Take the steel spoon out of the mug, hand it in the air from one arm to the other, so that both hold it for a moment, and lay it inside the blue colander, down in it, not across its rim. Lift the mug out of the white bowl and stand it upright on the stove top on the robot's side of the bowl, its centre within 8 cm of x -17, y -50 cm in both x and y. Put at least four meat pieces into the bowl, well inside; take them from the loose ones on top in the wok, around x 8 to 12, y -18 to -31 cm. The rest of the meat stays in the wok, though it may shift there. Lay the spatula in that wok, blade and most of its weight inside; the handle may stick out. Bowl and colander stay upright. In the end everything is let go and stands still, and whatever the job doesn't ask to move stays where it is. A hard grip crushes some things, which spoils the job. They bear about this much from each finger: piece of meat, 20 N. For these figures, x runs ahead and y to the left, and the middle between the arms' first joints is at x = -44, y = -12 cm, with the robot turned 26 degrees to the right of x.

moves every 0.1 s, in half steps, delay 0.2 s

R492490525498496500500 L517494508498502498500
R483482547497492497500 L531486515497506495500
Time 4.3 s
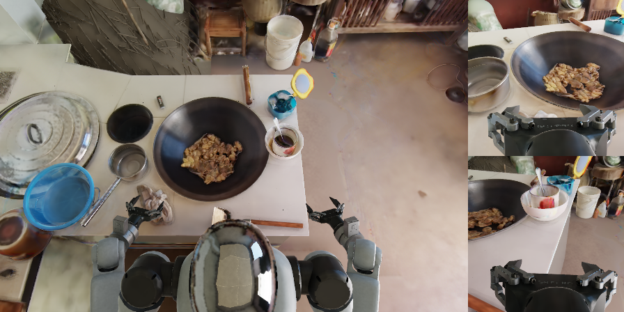C565 R580778330476558578596503527102e576737185 L413774332520558579597502474102e412729184

R479472567499490496500e601514562 L550476525498510491500e443496524
R476472569499490496500e666450562 L555474527498510491500e431490532
R479480557497488495500 L549482519495510493500
R479490549493488494500 L552478522495510493492
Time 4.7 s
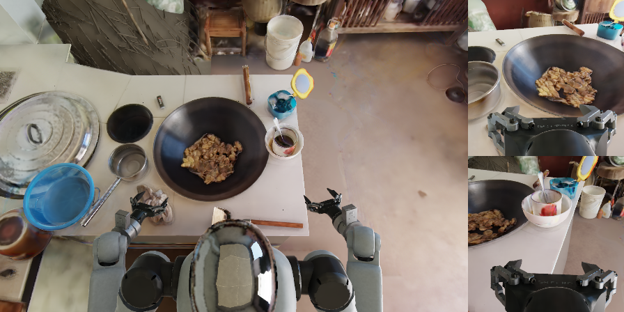C565 R578773340474560576595503530102e590738194 L419771336526558577596497471102e406730188

R481482559495490497500e634424596 L557474529496510491492e422482548
R482482553495488493500e610430594 L554474526498510491495e414462546
R484484554495490493500 L551482522495510493495
R482480562495490495500 L556480523495510493500
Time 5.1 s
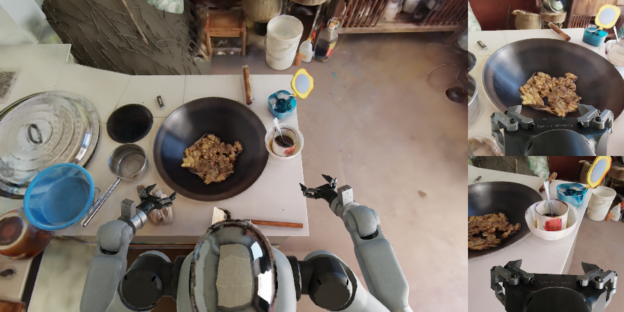C565 R573769351470563572593503537102e619725210 L430766341534559573593490465096e392728196

R485478558497490495500e564436598 L552480522497510493500e431468562
R487480559497492495500 L552480522495512493500e436470568
R484482562495492495500 L554480524495512493500
R489480559497492493500e544360612 L546480525497508493500
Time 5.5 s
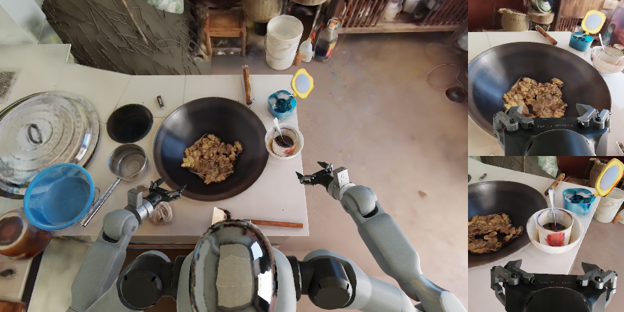C565 R569765362466566567590502543102e633711230 L441762346543558569590483459092e378722208

R493480560497490493500e523252646 L548480523496508491493e450466575
R488488561496490491500 L554478526494510490493e441448589
R496498554494490488500e471354619 L543484526495510495495
R484500552494490492489 L543484526497508493495
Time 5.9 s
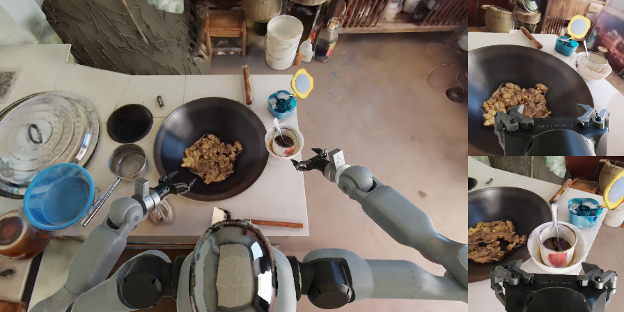C565 R564760375463567564587502548102e640682255 L452757351552557564585475453089e368717224

R480494561495492495489 L551480528496508491500e458422595
R479490559497492495492 L546482525495508493500e463406594
R479496559497490495486 L542486524495510495500
R475500564497490495488 L547482527495510493500
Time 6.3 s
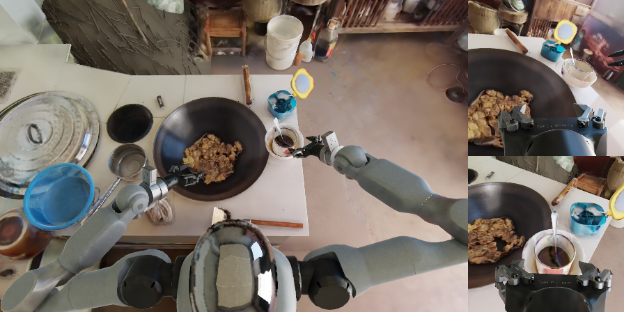C565 R560758386462571559584500554093e633660276 L463752356559555559580468449083e359705242

R478498561497492495491 L541482528497508495500
R477502556497492497482 L537486525497508495493
R476506552497492497483 L538488523497508495493
R479506547497494497489 L531492519497506497495
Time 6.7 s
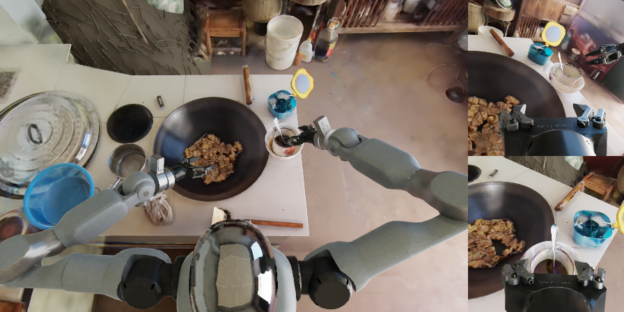C565 R555758397460574555580500560078e625655290 L473747361566553553574463444082e357684262

R483504539497496497500e477508538 L525490516497504497500
R493502523e492510519 L512494511
R492502517500498500486 L508496508500502498500
R490506516500496500486 L510496508
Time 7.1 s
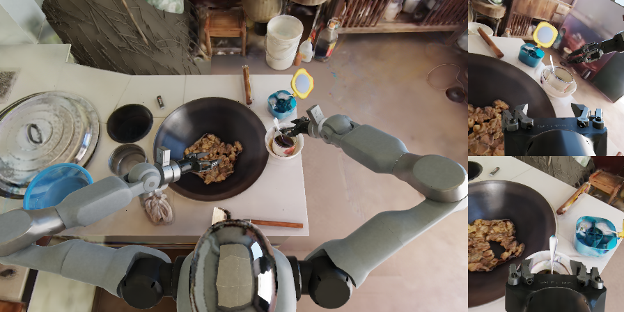C565 R551759405459576551578500563064e619654300 L479745364570552549571459442076e360671274

R490504518498496498490 L510496508498502498500
R492504517 L507496506
R493502515 L505498507
R493504511 L507496506
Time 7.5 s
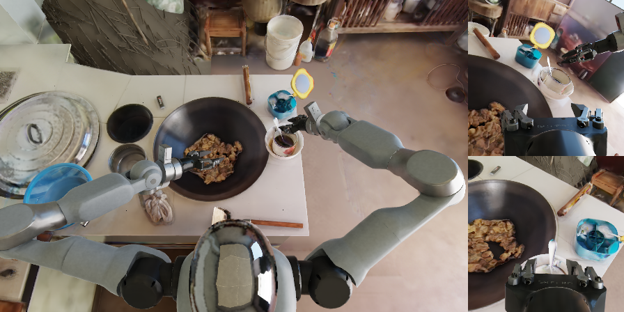C565 R549759409459576550577499564051e617655303 L481744365571551547569458442076e361668277

R493502511500498500500 L507496506500502498500
R492502510 L507496506
R494502509 L503500507
R497502505
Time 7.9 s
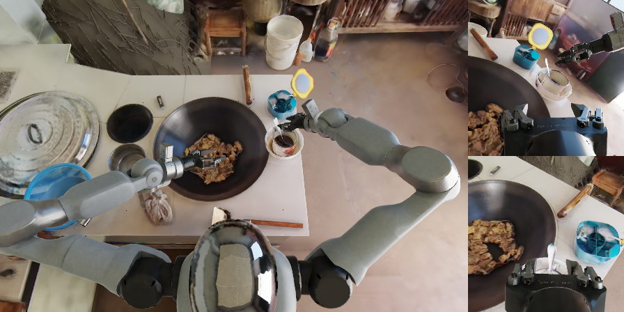C565 R548760411459576549576499565051e615655306 L483743366572551547568457441076e362667279

hold
hold
hold
hold
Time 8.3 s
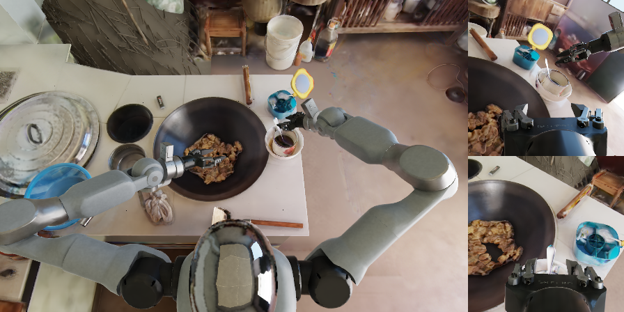C565 R547760412459576549576499565051e614655307 L483743366572551547568457441076e362667280

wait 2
R495510505
R489522512
R486530515498500500493
R488530518498500500493
R487528520500500500492
R488528518500500500495
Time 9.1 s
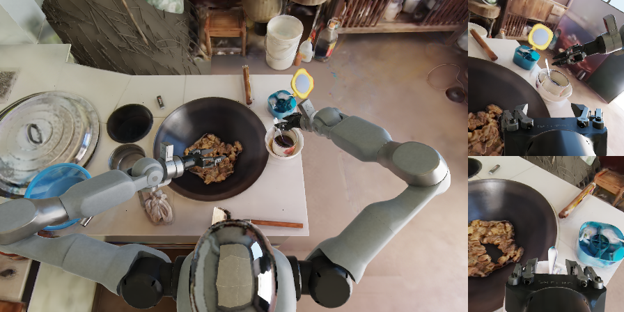C565 R545764413458577549576500565049e612657310 L483743367572551547568457441076e362667280

R491524514
R493520513
R496510507500500500460
R500504502500500500460
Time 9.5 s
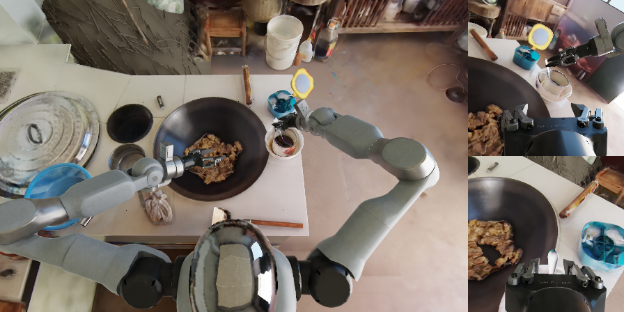C565 R542769417458577548576500566041e609660315 L483743367572551547568457441076e362667280

R502498502500502500471
R502500500500502500483
R502500500500500500483
R500500500500500498483
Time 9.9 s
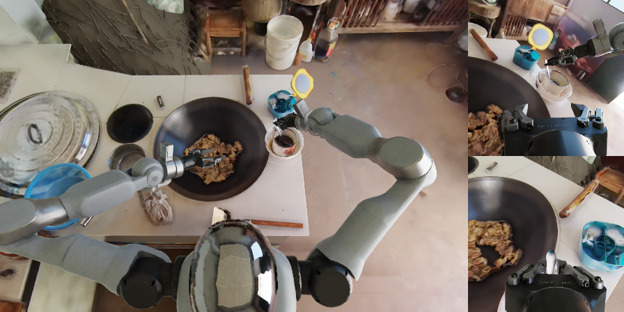C565 R542770418458577549576500565017e608661316 L483743367572551547568457441076e363667280

R491480512 L507496504498502498500
R483462523 L515492507
R479436528 L520490513498504498500
R482426525502502502490 L522490511497504497500
R485426523e495478493 L519492515498502498500
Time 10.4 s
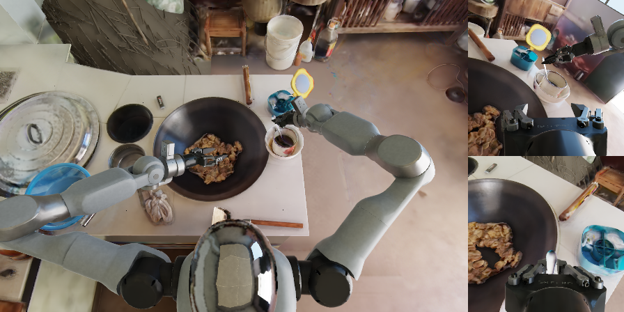C565 R540766420459577548576500565017e607659316 L485742367574550545567455440076e364665283

R492428510 L524490513499504496494
R498424502500504502490 L528488514497506495494
R499422496 L527488518497506495495
R486432480500504502490 L530486521499506496500
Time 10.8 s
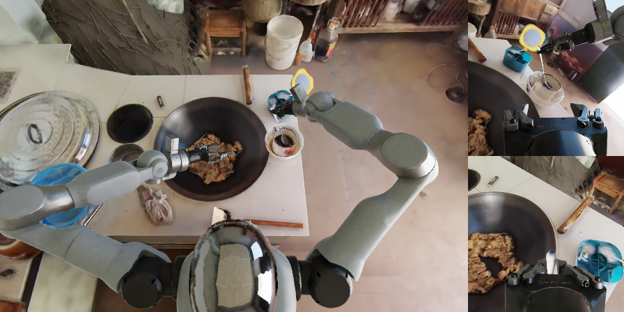C565 R538752423459577549577501564017e606654314 L491740370577548542563452439073e367662289

R473442465 L532486522497506493500
R471456465500502500490e491454475 L527488518497504495500
R468464460500504500490e487452477 L526490520499504496500
R468470452 L535484518497506493500
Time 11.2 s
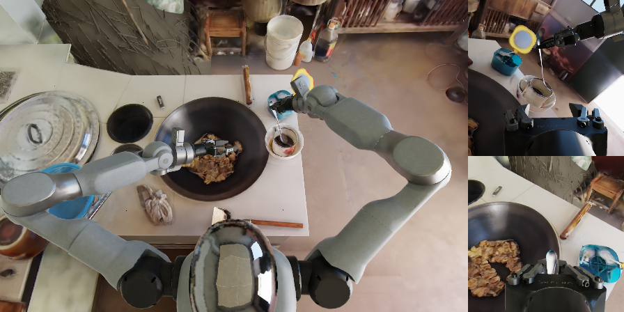C565 R534740418459577549579503561017e607648309 L497737373581546537558448438070e372660296

R469478456500500500490 L527488516497504495500
R469476456500502502490 L527488518498504498494
R463472453498504502490e485458474 L533486520497506495494
R464474457e479454477 L527488516499504496500
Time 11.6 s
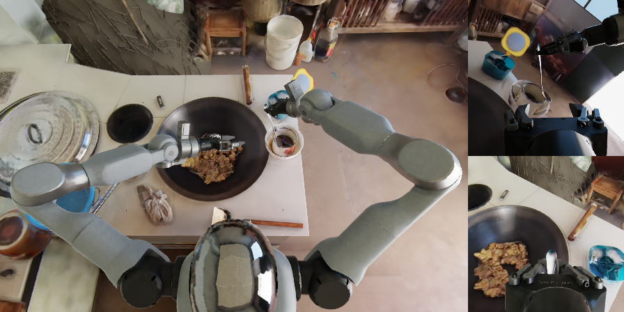C565 R528734410460577550580503559017e606640305 L504734376584543534554445437070e376658302

R473476463500502498490 L517492516498502498500
R479480465 L516492510498504498500
R475480466 L516492512498504498500
R477482472500500500490e484470482 L512496509
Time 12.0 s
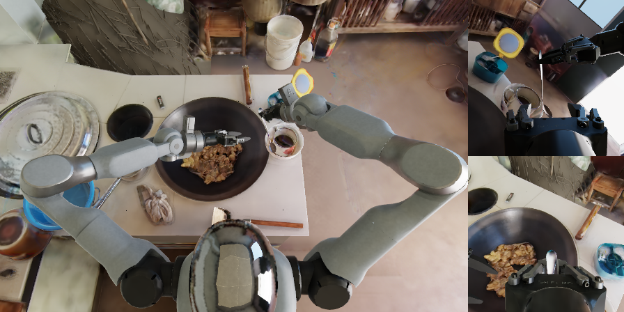C565 R522729402460577550582505557017e604634301 L509732379586541530550442436065e380658307

R487490483e480472487 L505498505e501508504
R493494486 L503498503500500498500e499510504
R495494487500502500490 L503500505
R492492488 L505500503500502500500
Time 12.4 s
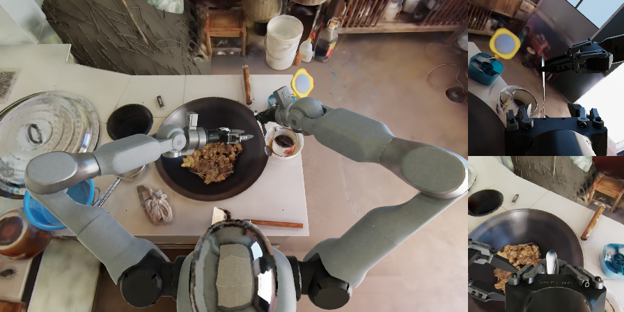C565 R518726398460577550582505557017e602630298 L512730380587540528549441435065e382658309

R492492490e484480490 L506498501
R492492490e480478489 L503498503498500500500
R494494488 L502498502
R494496488 L503500503500502498500
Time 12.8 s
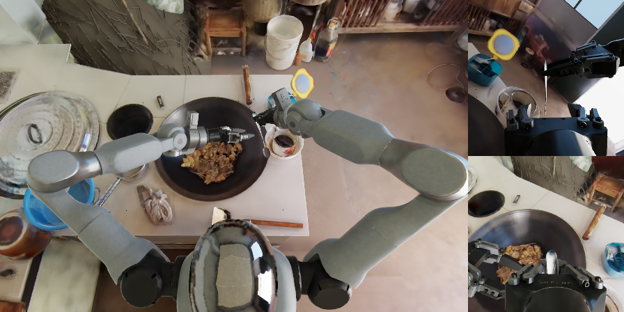C565 R516725395460577551582505556017e600627296 L513730381587540528548441435065e382659310

R496496491500502500490
R499496496
Re491490496
Re490492498
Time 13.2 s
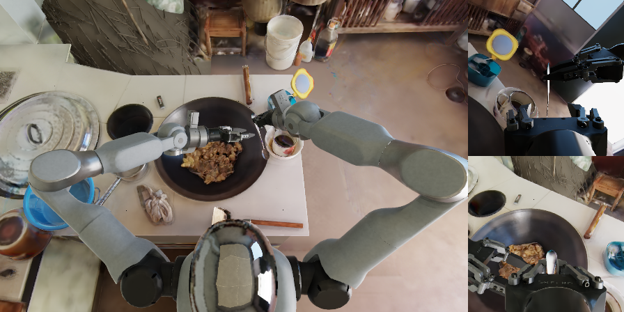C565 R515724393461577551583506556017e599625295 L513730381588539527547440435065e383659310

hold
hold
hold
L518506504498500500487
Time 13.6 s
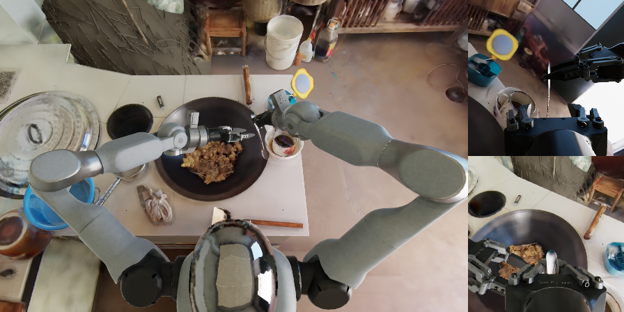C565 R515724393461577551583505556017e598625295 L513730381588539527547440435065e383659311

L531512509498500500487
L531514509500500500491
L515508507
L513506505498498500489
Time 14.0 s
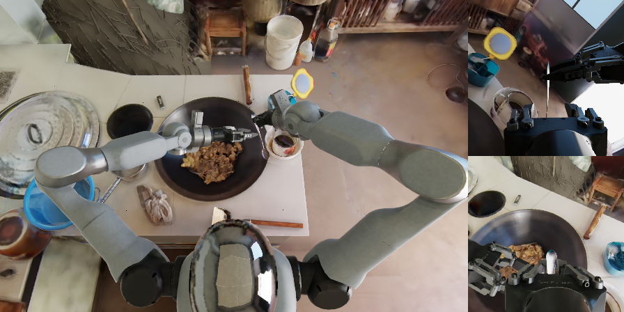C565 R515724393461577551583505556017e598624295 L517731382588539527546440435054e386659314

L515506505498498500489
L516508503500500500492
L511506505
L511506505
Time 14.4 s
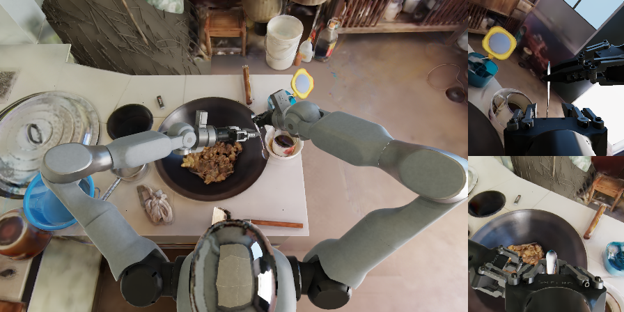C565 R515724393461577551583505556017e598624295 L520733383588539527546439435044e388660316

L511506505
L511506505
L509504504
L503502503498498500460
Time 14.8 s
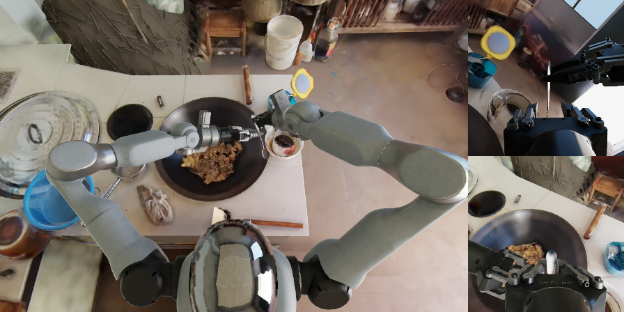C565 R515724393461577551583505556017e598624295 L523734384588539527546440435042e390660318

L500502502498498500460
L500502500500500500471
L500500500500500500491
hold
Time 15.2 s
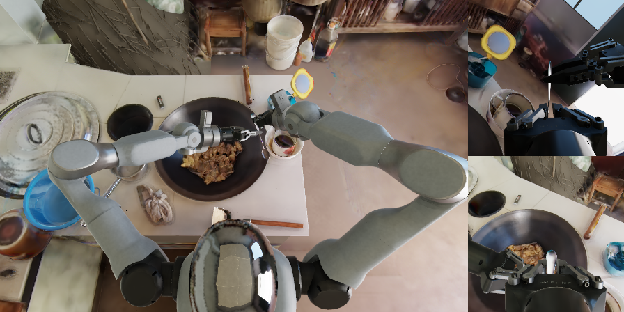C565 R515724393461577551583505556017e598624295 L524734384588539527547439436007e391660319

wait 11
R500500500500500500519
R500500500500500500519
R500500500500500500515
R500500500500500500505
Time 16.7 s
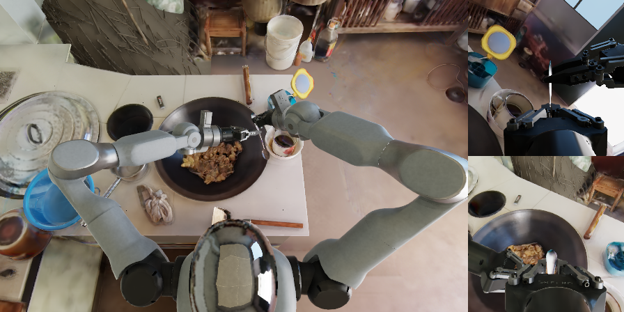C565 R515724393461577551583505556025e598624295 L524734384588539527547439436003e391660319

hold
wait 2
R508484492
R515470481
R520456474
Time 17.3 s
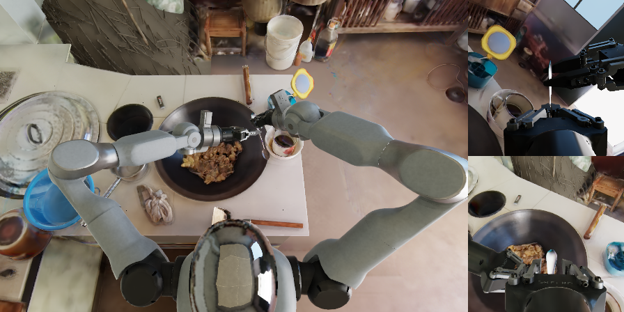C565 R515724393461577551583505556035e598624294 L524734384588539527547439436003e391660319

R523454468
R523486481498502500500e499482467 L473502494499504506499
R522522493e488486491 L446504486499506512499
R530546496495502495500 L429504488498506516499
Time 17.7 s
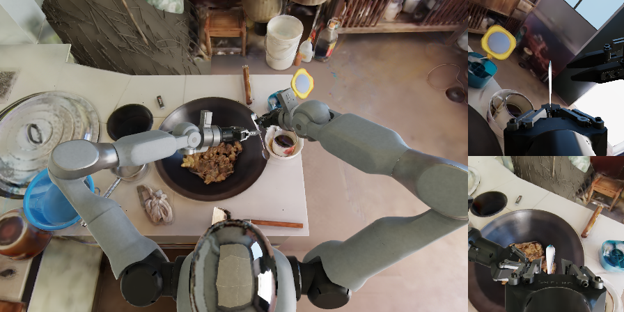C565 R519716388461577551583505556035e602622287 L523734384588539526547439436003e391660318

R531548497493504494500 L430506482498508516499
R528548496493504496500 L429504486499506514499
R521536499 L449504489498504510499
R523538499497502497500 L451504489500504510499
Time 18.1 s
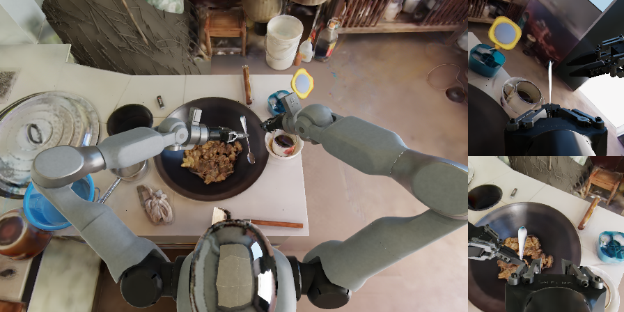C565 R524724387464579549584505554035e600621287 L510735381585549522549444433003e385656311

R527544498497502495500e489498512 L438506484499506514499
R532552495495504495500e488500516 L428504484498506516499
R522538495495502497500 L451502491500504510499
R521540497495502497500 L448502493498504510499
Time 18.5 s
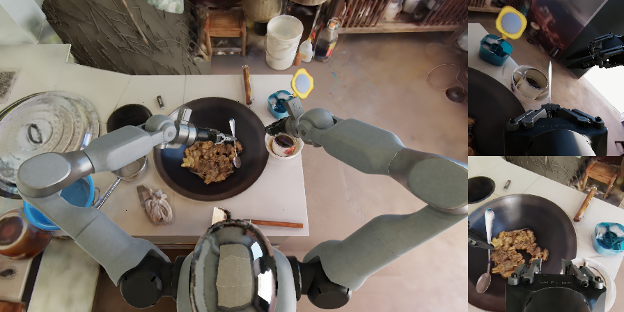C565 R529732387467581548585504552035e600622289 L498736377581557517551448432003e380654305

R527546500495504497500 L434506485497506514499
R533552499495504497500 L424502491501506515499
R525536499 L448502494500504510499e506466481
R523536499497504497500 L448502494498502510499e514458485
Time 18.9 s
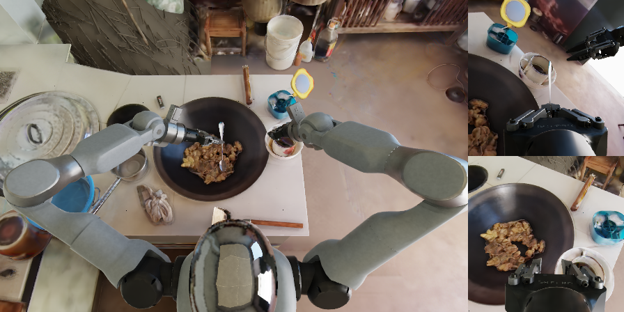C565 R534740387469583546586504551035e599624292 L486736374576564513552452430003e377652299

R524544501495504495500e493510521 L435506488498506516499
R531554501493504494500 L425506489498506516499
R522538501 L448502494500502510499
R518540504497502497500 L446504494500502510499e520458486
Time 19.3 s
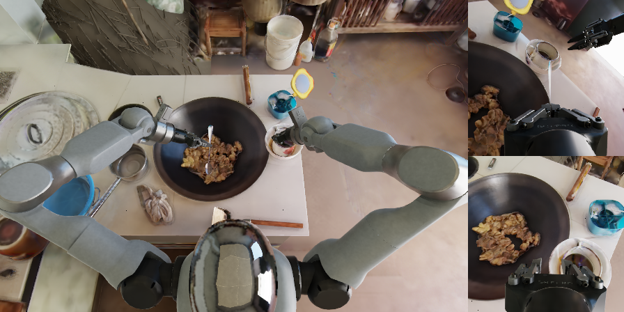C565 R539748387472586544587503549035e599626296 L474737371570571509553456428003e378645295

R517548508495504495500 L434504485499506514499e528446486
R519558508493504494500 L421506488498506518499
R511540507 L446504494499504512499
R508540510497502497500 L448502494499504512499
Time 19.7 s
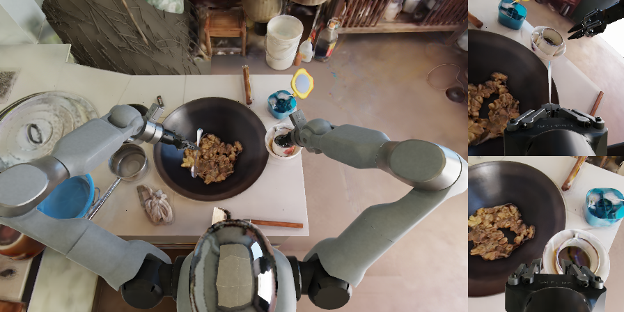C565 R542757387476588542588502547035e598629301 L462737368564577505554460426003e380639291

R503542513497504495500 L441502489499506512499e531456491
R501542513497504495500 L440502493499504512499e540450495
R498534510e498526526 L446504492499502512499
R500524508498502500500e504522517 L462504496500502508499
